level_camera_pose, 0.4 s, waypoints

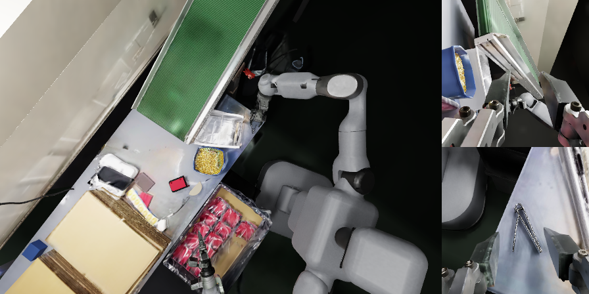R 196 1281 209, -9 85 -52, -98 0 17, 47. L -106 1062 -348, -21 -7 98, 18 -98 -3, 30. Camera 1322, 0 100 6, 100 0 0
R549820302491585448402500517047 L473765163479493598518402497030

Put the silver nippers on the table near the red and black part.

R549828298491585447401500517046
